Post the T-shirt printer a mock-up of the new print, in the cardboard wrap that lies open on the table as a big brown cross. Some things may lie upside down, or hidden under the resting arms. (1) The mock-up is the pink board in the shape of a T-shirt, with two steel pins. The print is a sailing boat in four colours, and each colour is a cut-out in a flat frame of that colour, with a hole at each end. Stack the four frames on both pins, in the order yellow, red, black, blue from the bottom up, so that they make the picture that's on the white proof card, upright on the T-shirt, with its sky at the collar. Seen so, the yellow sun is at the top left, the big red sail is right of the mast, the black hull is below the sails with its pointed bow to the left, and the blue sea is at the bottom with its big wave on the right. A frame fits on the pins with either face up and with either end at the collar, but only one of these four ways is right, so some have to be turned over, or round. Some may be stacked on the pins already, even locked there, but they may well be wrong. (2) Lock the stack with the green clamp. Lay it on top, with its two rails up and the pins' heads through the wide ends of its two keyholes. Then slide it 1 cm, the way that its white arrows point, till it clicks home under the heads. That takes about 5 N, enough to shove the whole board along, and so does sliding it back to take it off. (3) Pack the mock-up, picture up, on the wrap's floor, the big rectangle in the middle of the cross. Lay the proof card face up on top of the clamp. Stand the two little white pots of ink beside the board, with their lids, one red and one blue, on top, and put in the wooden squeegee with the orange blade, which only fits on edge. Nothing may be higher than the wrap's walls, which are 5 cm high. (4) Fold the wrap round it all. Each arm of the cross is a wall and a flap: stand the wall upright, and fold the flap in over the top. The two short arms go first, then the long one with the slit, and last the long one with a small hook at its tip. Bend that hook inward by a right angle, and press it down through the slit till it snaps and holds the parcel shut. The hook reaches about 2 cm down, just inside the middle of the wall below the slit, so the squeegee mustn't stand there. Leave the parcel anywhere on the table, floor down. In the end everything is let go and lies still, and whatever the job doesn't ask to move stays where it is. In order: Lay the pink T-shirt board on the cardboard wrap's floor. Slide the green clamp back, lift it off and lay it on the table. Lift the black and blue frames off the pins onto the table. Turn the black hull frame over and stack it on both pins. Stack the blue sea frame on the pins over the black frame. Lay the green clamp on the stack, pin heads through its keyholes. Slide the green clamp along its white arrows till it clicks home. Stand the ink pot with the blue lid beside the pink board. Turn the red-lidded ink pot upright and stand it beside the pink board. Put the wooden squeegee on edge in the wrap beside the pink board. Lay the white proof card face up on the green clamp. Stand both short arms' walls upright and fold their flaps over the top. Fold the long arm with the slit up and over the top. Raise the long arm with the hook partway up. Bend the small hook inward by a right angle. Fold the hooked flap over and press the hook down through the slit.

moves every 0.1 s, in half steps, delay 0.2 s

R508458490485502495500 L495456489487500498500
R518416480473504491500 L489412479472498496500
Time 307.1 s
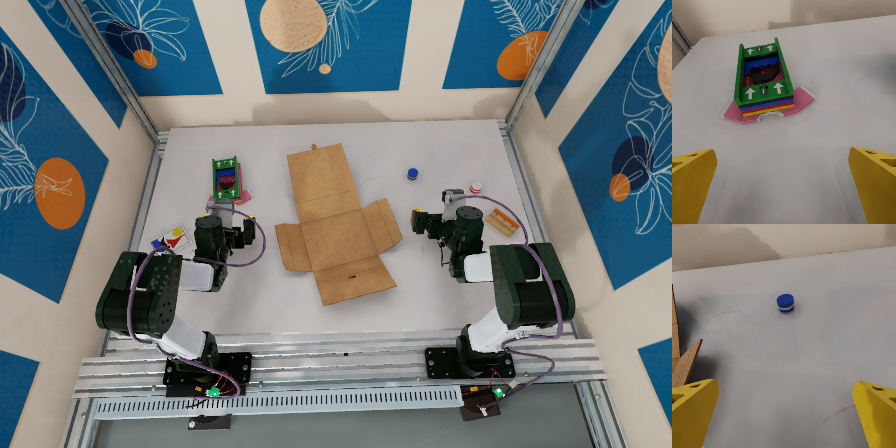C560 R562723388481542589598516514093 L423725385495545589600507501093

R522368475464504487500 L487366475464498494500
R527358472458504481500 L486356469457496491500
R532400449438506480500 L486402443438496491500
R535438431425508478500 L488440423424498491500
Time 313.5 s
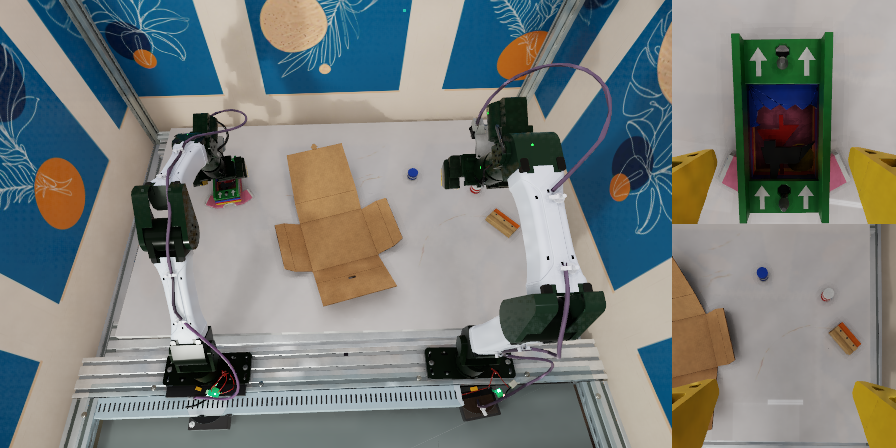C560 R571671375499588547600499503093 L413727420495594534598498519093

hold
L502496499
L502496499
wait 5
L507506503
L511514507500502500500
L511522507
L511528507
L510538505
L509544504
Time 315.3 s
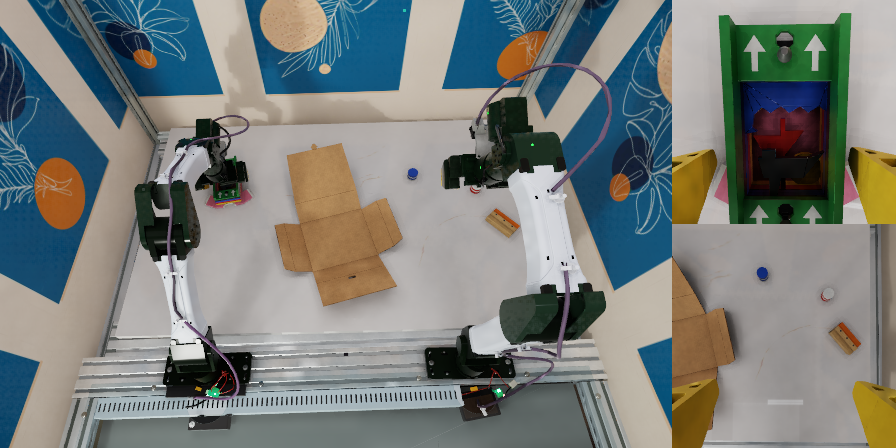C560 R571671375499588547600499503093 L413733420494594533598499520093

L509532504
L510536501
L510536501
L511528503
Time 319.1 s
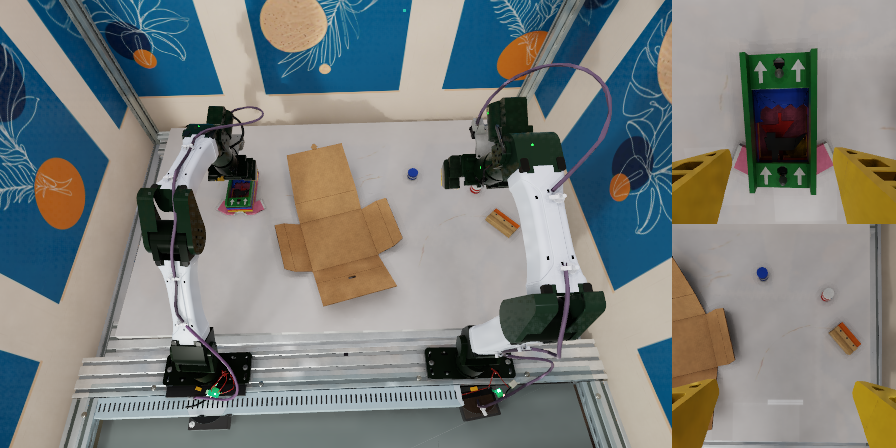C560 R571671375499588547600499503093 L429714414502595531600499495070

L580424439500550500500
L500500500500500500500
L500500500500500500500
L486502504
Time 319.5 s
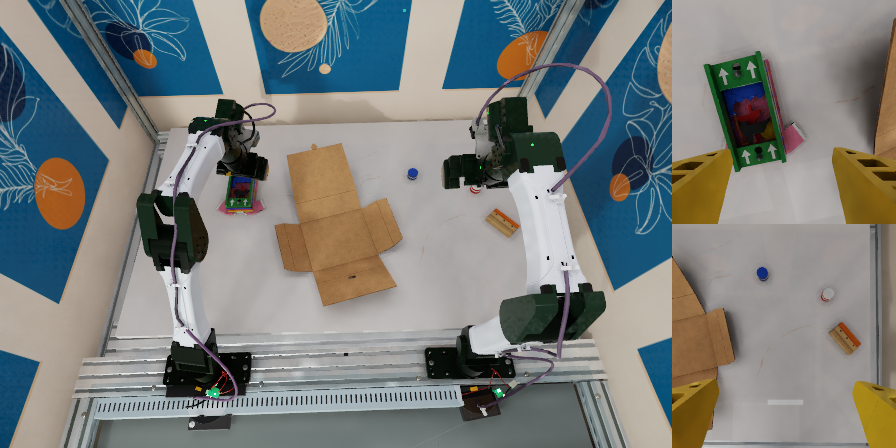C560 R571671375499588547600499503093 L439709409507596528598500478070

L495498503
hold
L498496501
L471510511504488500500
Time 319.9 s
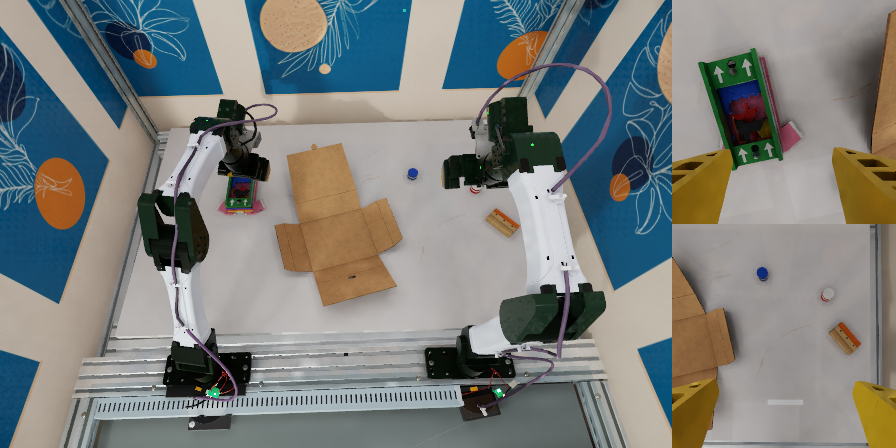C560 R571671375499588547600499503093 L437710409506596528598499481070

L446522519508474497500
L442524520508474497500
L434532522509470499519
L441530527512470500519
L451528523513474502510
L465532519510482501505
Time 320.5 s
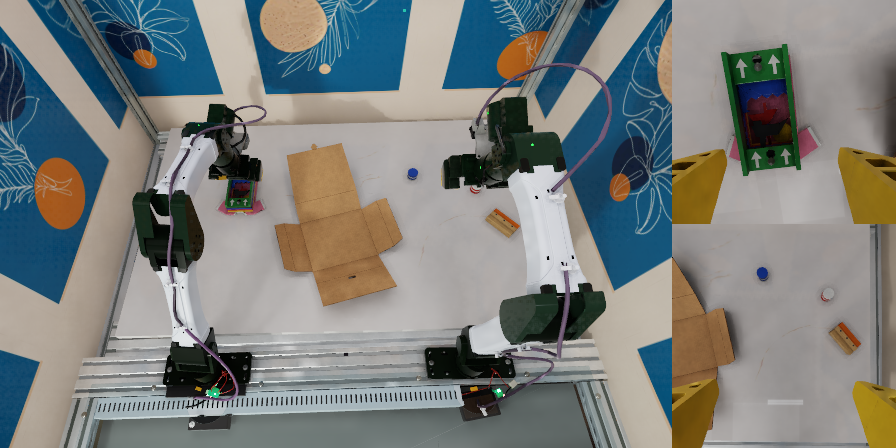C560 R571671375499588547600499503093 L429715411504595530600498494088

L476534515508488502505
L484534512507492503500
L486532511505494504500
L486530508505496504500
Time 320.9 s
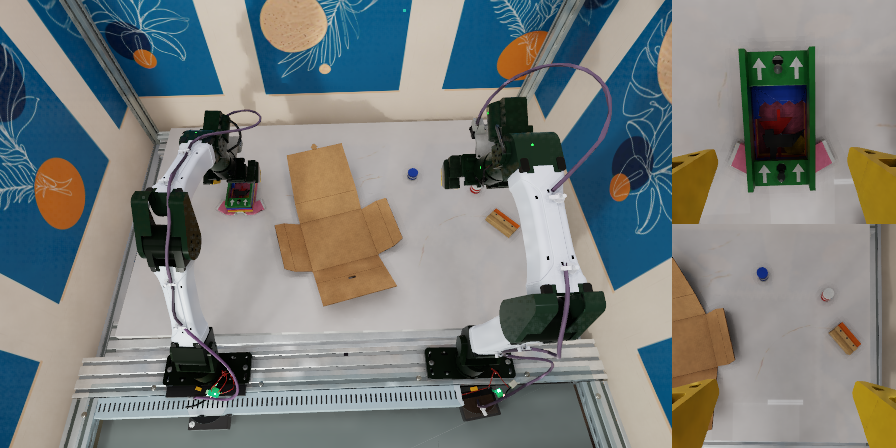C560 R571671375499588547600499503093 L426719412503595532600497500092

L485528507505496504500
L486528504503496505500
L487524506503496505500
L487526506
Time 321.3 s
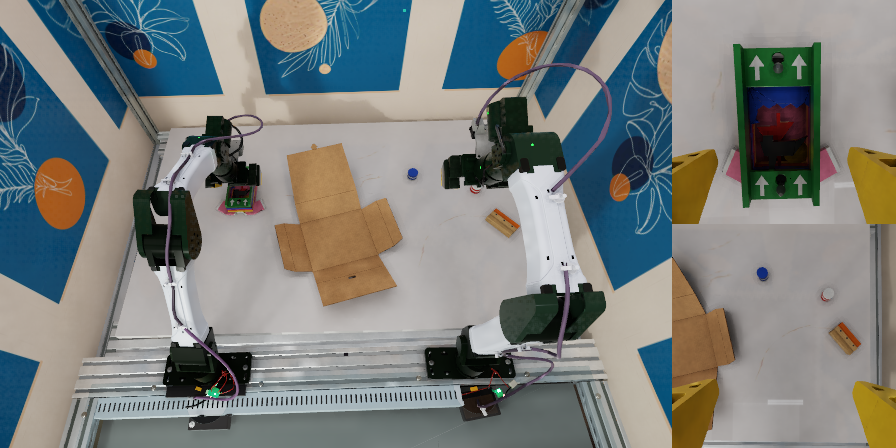C560 R571671375499588547600499503093 L426724413503594533600497501092

L488522503
L487518501
L488512503
L488510503
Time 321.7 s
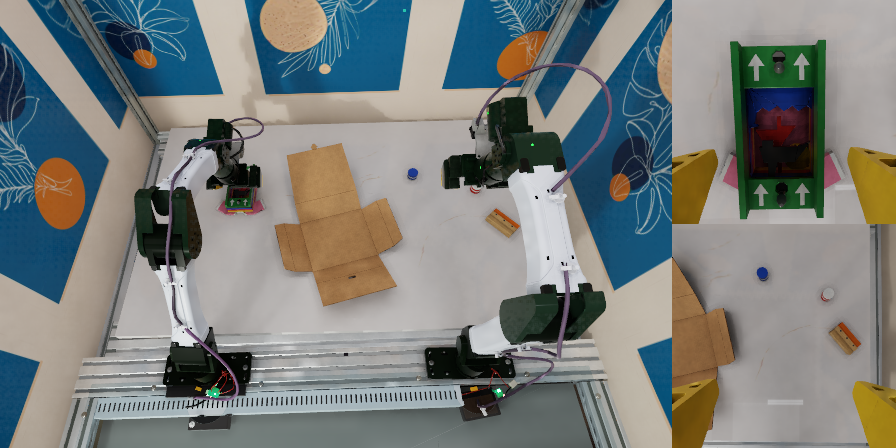C560 R571671375499588547600499503093 L426726413502594534600497501092

L488510500
L488510500
L490510499
L491506501
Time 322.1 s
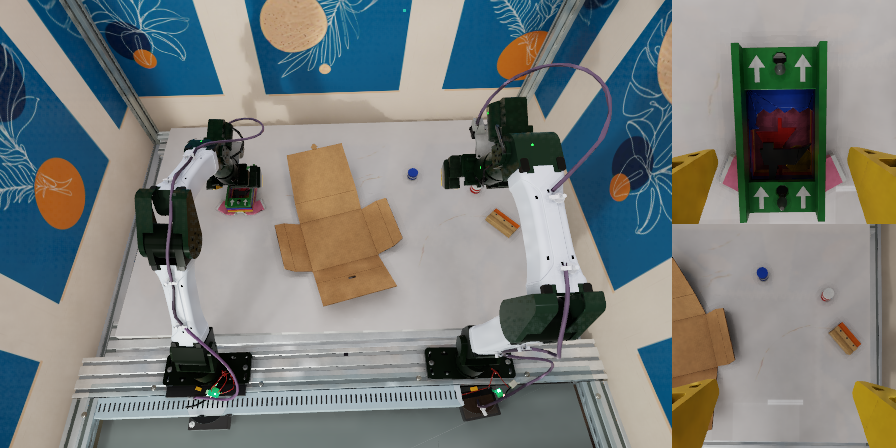C560 R571671375499588547600499503093 L425726414502594534600498502092

L494502501
L496500500
hold
hold
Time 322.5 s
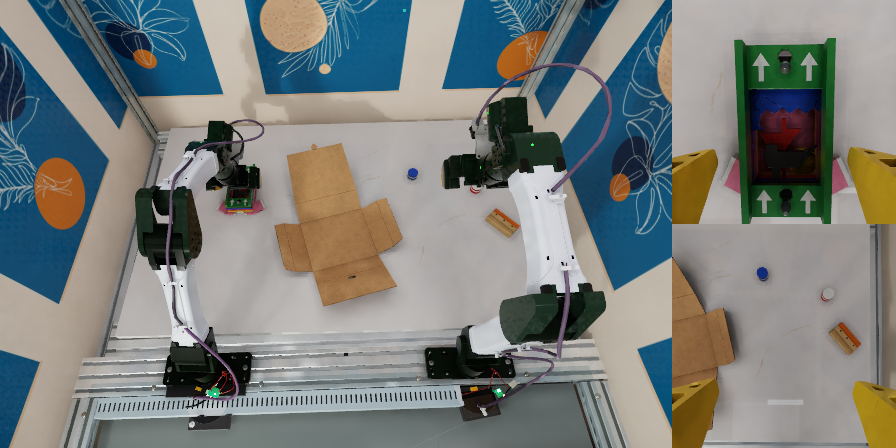C560 R571671375499588547600499503093 L425727414500594534600499502092

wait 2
L508508497499502498500
L514518496
L513524499
L514524500
L514526503
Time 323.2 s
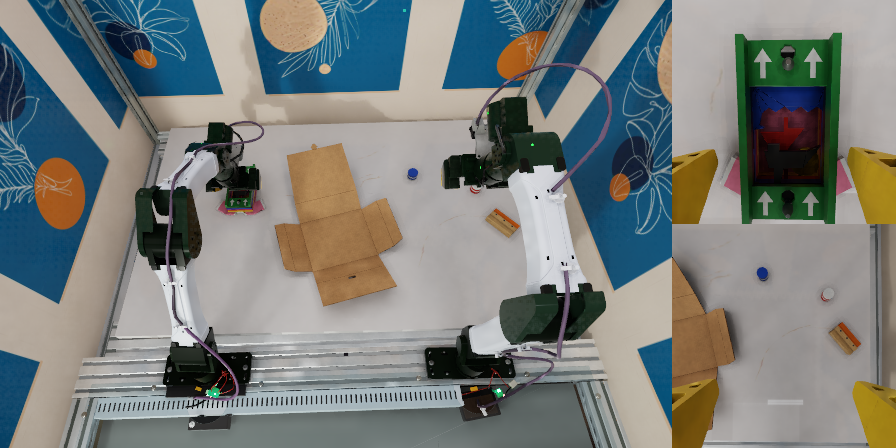C560 R571671375499588547600499503093 L424728413500594534600499503092

L514528503
L512528504
L513518506
L513514506
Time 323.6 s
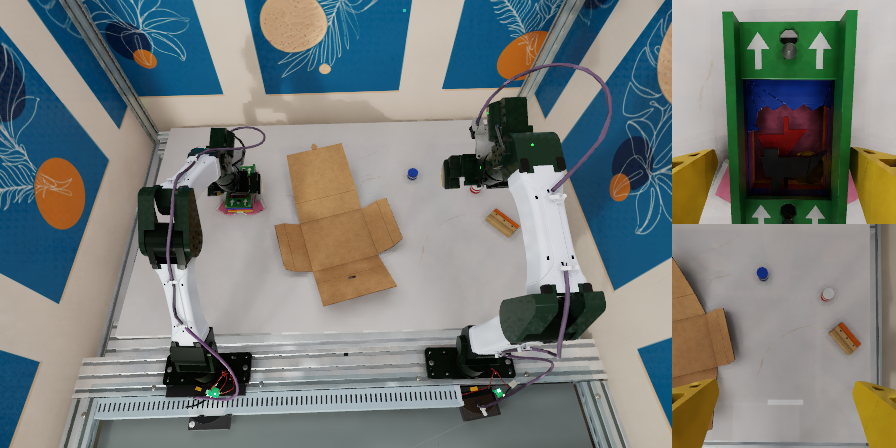C560 R571671375499588547600499503093 L424733412500594533600499503092

L513512506
L512516504
L514520503
L514520503
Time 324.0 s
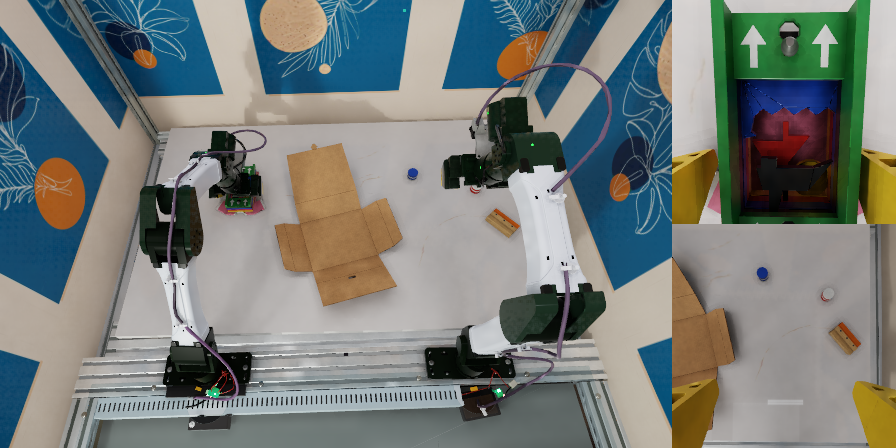C560 R571671375499588547600499503093 L424735413500594534600499503092

L513514502
L513506502
L513502502
L514500503
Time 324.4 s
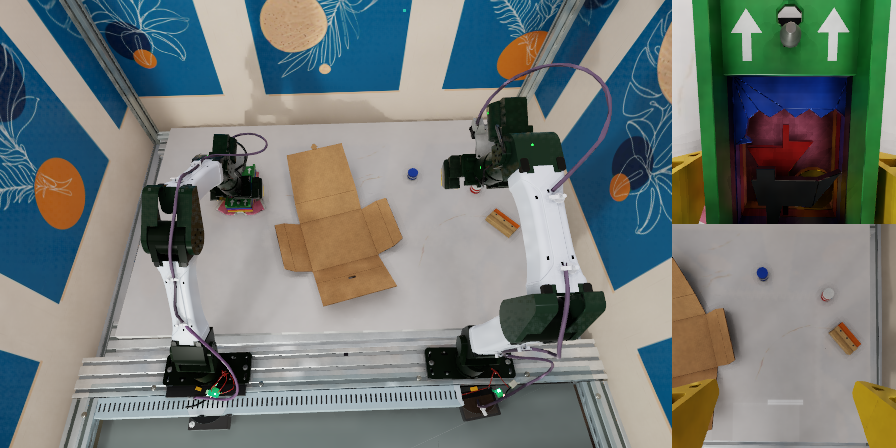C560 R571671375499588547600499503093 L424738413500594534600499503092

L513500502
L513500502
L510500501
L508500502
L508500502
L507500500
L506498501
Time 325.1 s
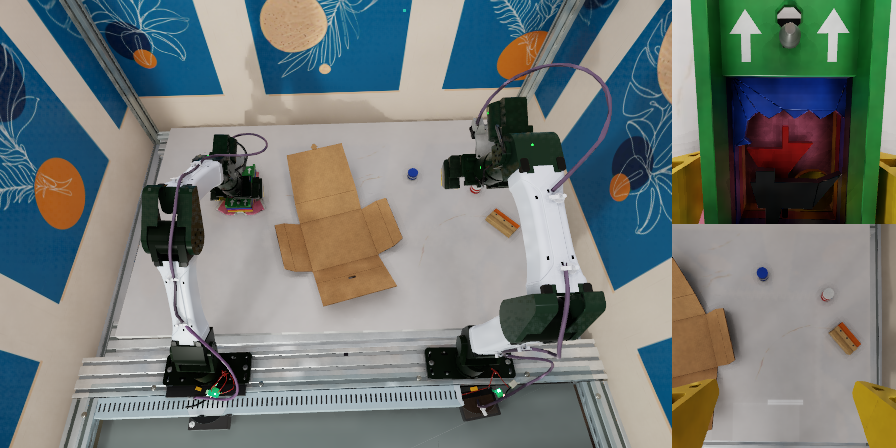C560 R571671375499588547600499503093 L424738413500594534600499503092

L504498502
L503498501
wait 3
L501498502499502498477
L501498502499502498477
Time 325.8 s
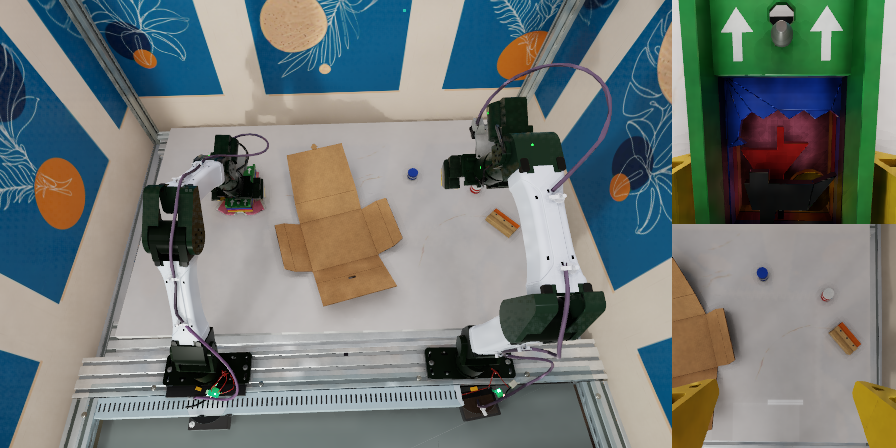C560 R571671375499588547600499503093 L425738413500594534600499503092

L500498500500502500487
L498498501500502500490
L498498501500502500490
L498498501500500500490
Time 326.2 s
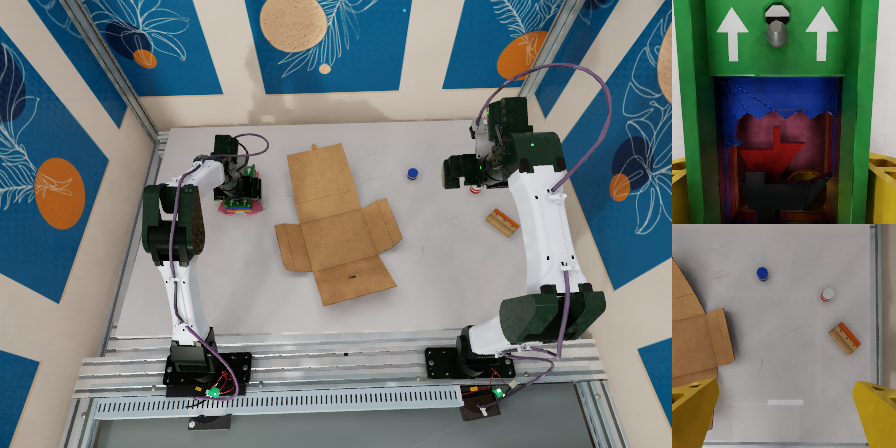C560 R571671375499588547600499503093 L425738413500594534600499502080

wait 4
L500450500
L502404499
L514366492500508500490
L525340487504514500490
L551340464504528500490
L547368462506526499490
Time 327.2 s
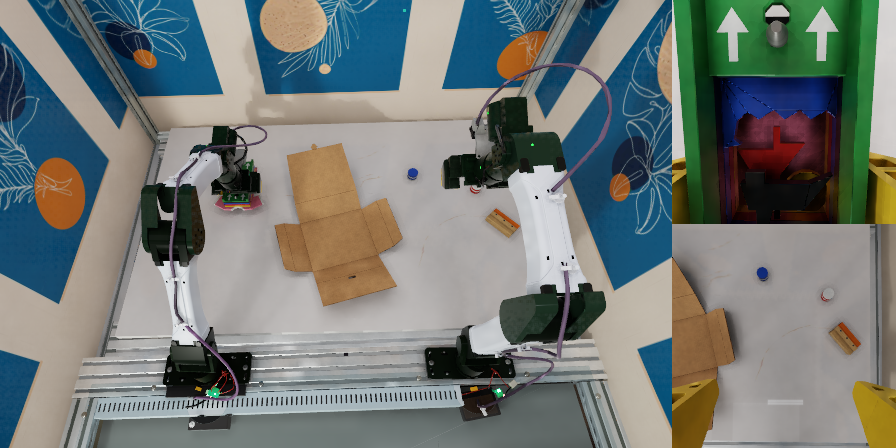C560 R571671375499588547600499503093 L426729414500595530600499501080

L563366454508534497490
L568382453509538499490
L575388451511544498490
L567398456512540497490
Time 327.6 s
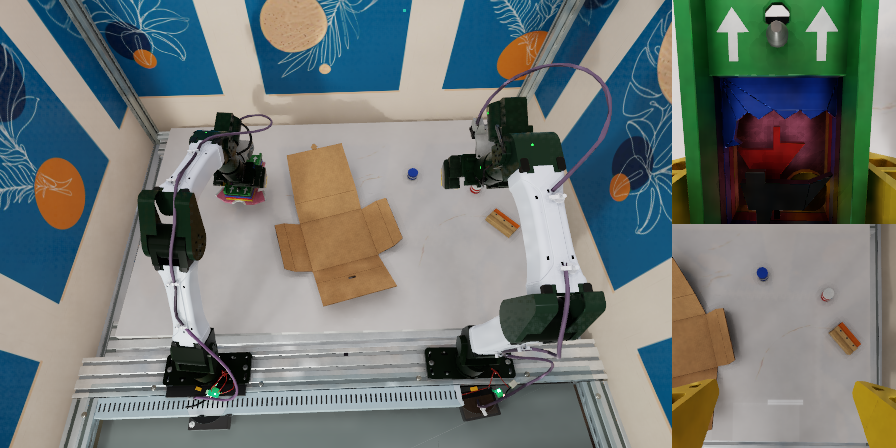C560 R571671375499588547600499503093 L433719409504596527599499489080

L570406457514542496490
L571416456514542496490
L558424461512536497490
L566432455511540495490
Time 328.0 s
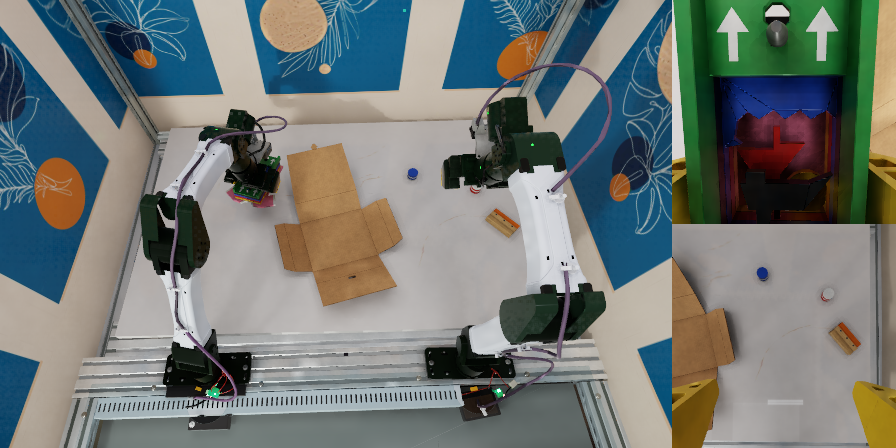C560 R571671375499588547600499503093 L445713403510596525594499467080

L570440450510542494490
L557444455510536494490
L563450449510538494490
L568456446510542494490
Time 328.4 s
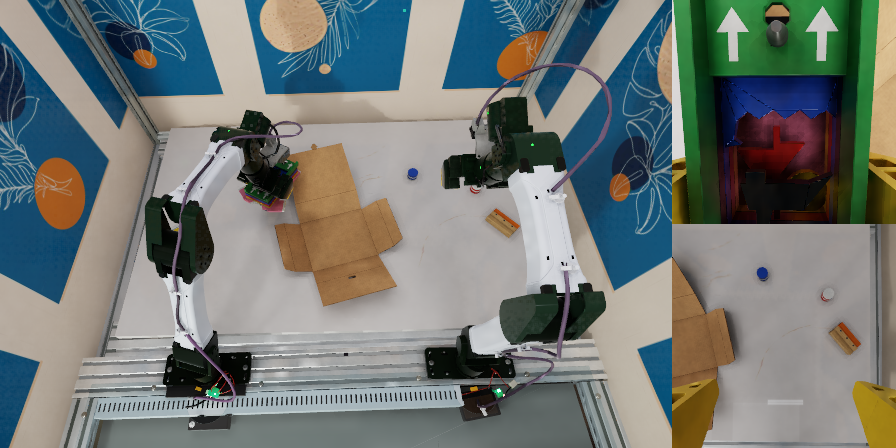C560 R571671375499588547600499503093 L455711398515596522586498450080

L556458454510536494490
L565462453511538491490
L569464452513540490490
L560462460514536492490
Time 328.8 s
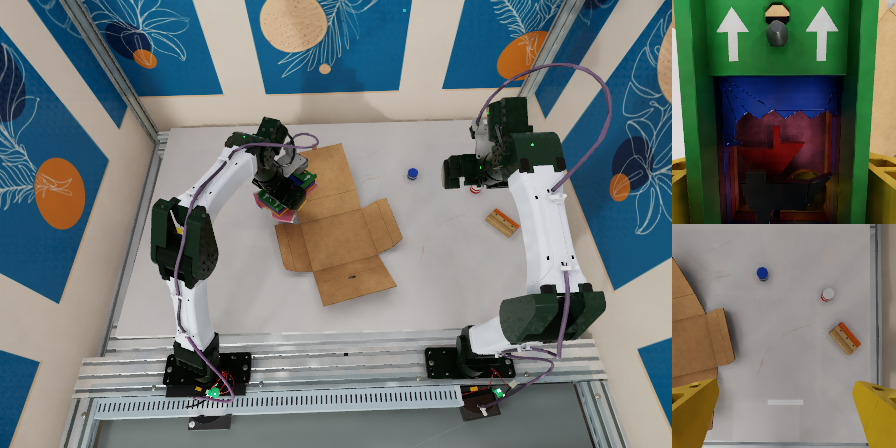C560 R571671375499588547600499503093 L465712392518597517576497435080

L568464462516538488490
L575468465518540487490
L564470470517536485490
L569472467517538485490
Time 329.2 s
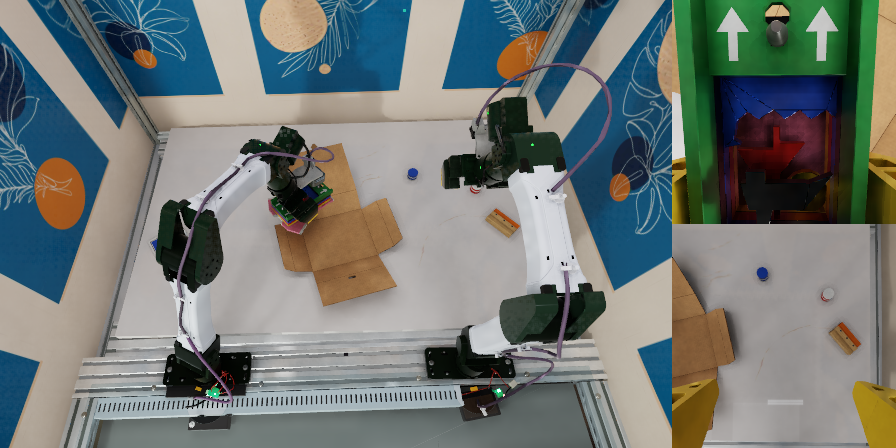C560 R571671375499588547600499503093 L474715385521597513563497422080

L574476468516540483490
L568478470514536484490
L574486468514540484490
L573496466512540485490
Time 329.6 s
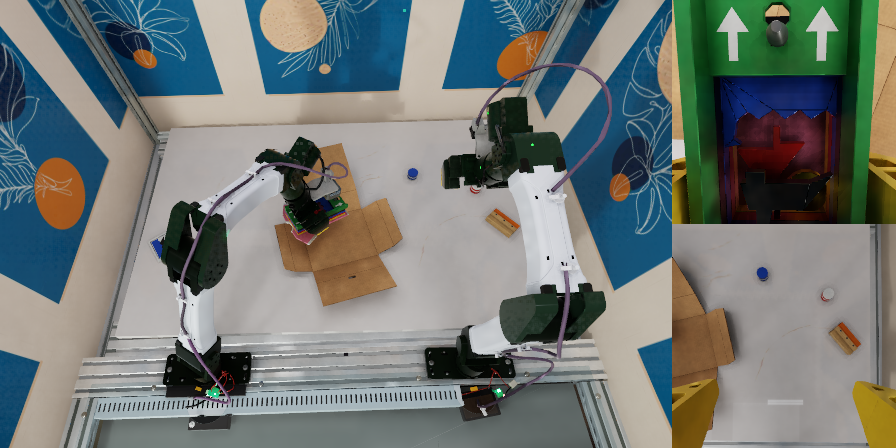C560 R571671375499588547600499503093 L483718379524596510548497412080

L570502469510538486490
L553516479508526486490
L534526491504516488490
L518534498504508491490
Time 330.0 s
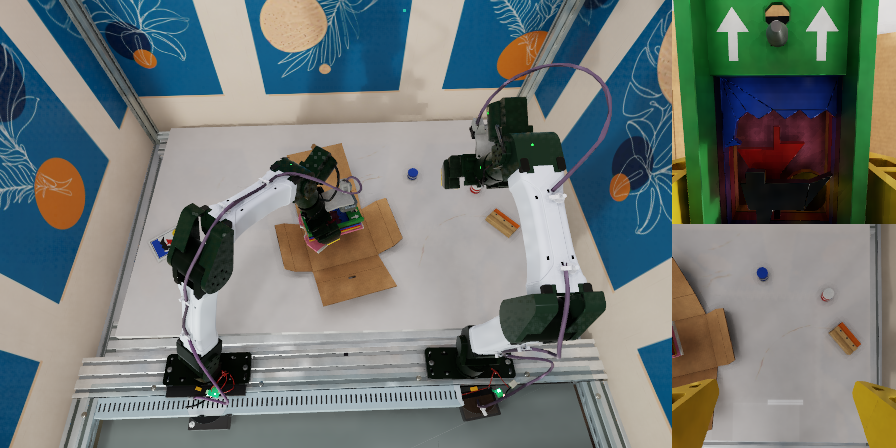C560 R571671375499588547600499503093 L491719375528596509533499406080

L513528502504506491490
L514518503505504490490
L515510505505504490490
L518508506505504490490
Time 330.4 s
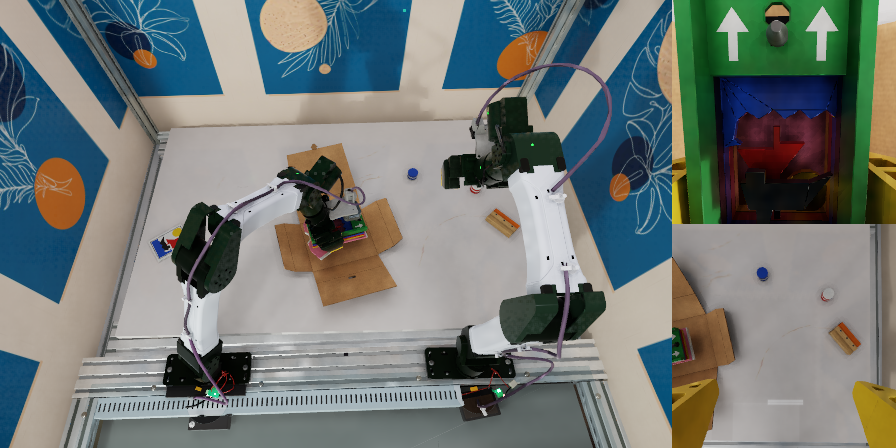C560 R571671375499588547600499503093 L493726373529596507530498404080

L514508503505504490490
L513510502504504491490
L512510500504504491490
L513502502504504491490
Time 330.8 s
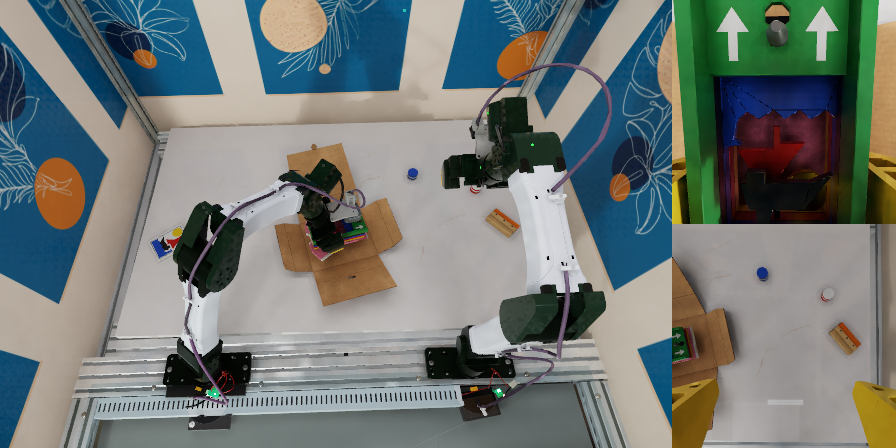C560 R571671375499588547600499503093 L493729374529595508529499404080

L512498500504504491490
L510494501502504492490
L510492501502504492490
L511492498502504492490
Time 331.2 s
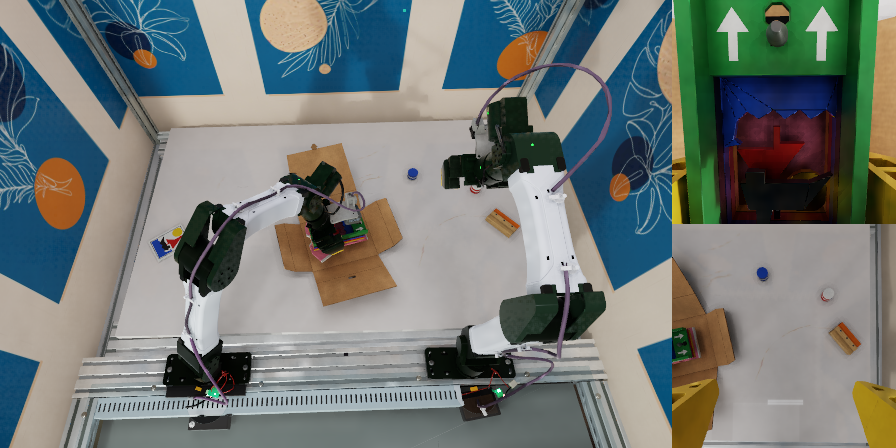C560 R571671375499588547600499503093 L493730374530595508529499404080

L511490498502504492490
L509490499502502492490
L506490499503502493490
L504490500
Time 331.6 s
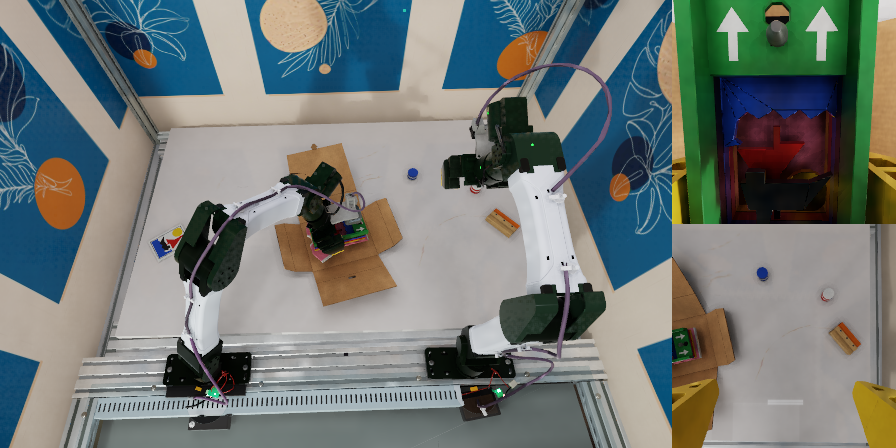C560 R571671375499588547600499503093 L494731374531595507528498404080

L504486502
L502484503
L502484503
L502484503
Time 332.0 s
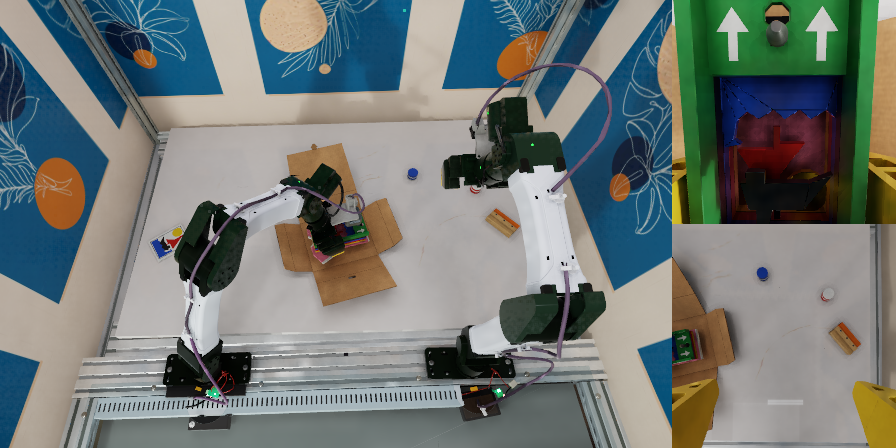C560 R571671375499588547600499503093 L494731373532594507527498404080

L501484502
L500494507502498499490
L497504514
L498520513
L498528513
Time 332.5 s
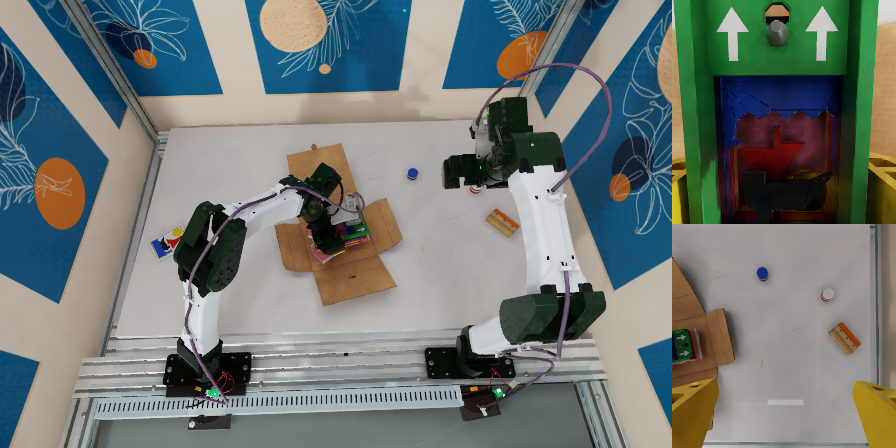C560 R571671375499588547600499503093 L495731374533594508527498404080

L497534511500496500490
L493542507
L491546505495496503490
L491546505495496503490
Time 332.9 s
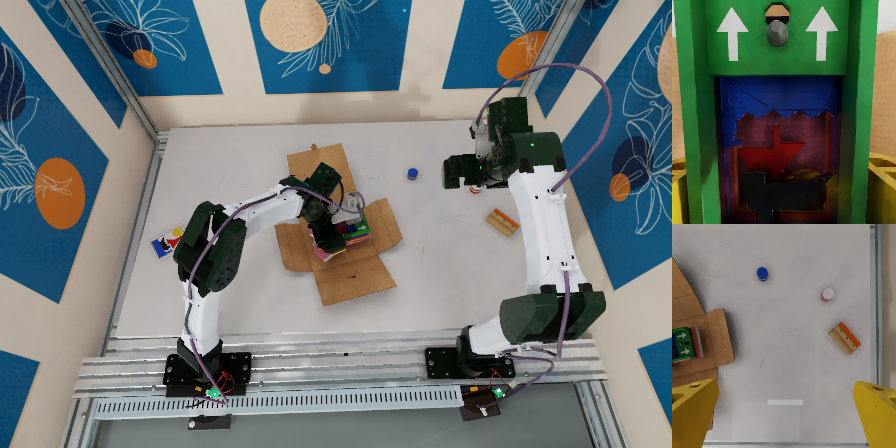C560 R571671375499588547600499503093 L496731375535593510527500404080

L493548507495496503490
L491552505493496504490
L489550502491496505490
L489548502491496505490
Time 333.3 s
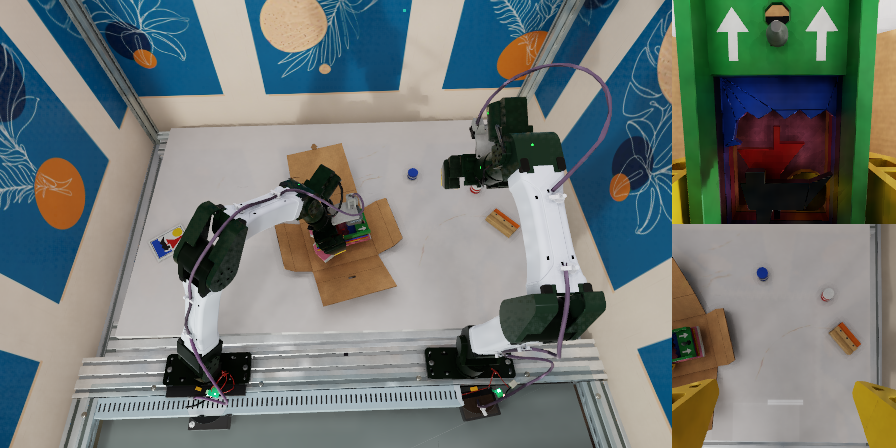C560 R571671375499588547600499503093 L496732375535593511527501404080

L488550500491496505490
L488550500491496505490
L488548500490496506490
L490542499491496505490
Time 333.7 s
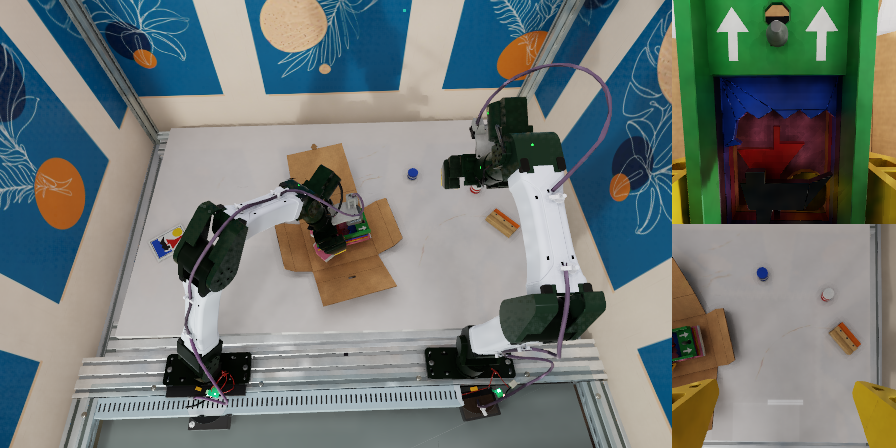C560 R571671375499588547600499503093 L496733376536593511527501404080

L493526497493498504490
L499508498
hold
hold
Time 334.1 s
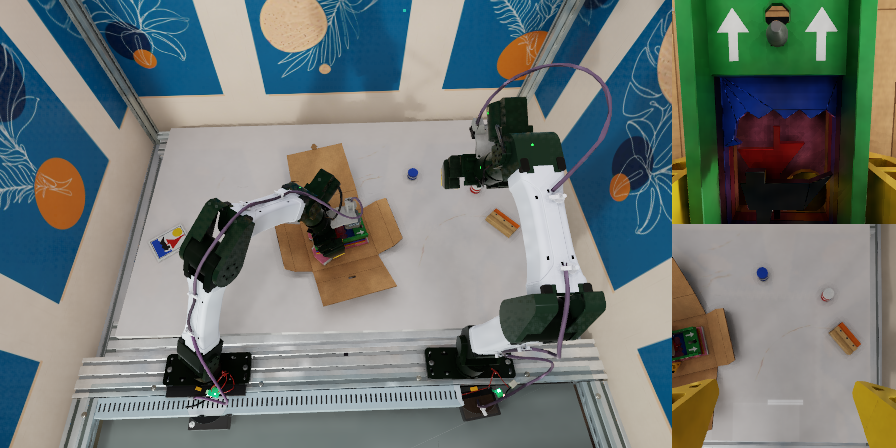C560 R571671375499588547600499503093 L494738375533594509528499404080

R482512502497482499500 L500500500500500500514
R463526504494466499500 L500502500500500500514
R450538507492454498500 L499472498500500500510
R444546509489446497500 L495442496
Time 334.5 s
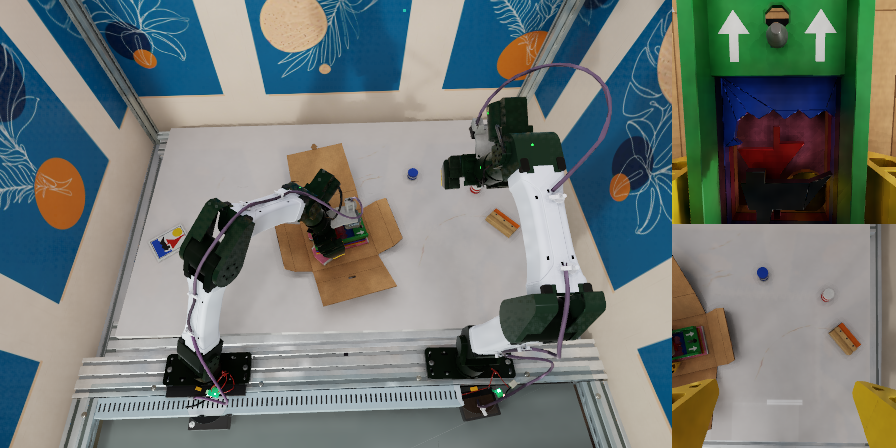C560 R570671375499588547600499505093 L495738376534594509528499404087

R451540509490456499500 L495440496
R450542510490454499500 L492420491
R447546509491450501500 L486404485496498505500
R451540509493458500500 L484412482496498505500
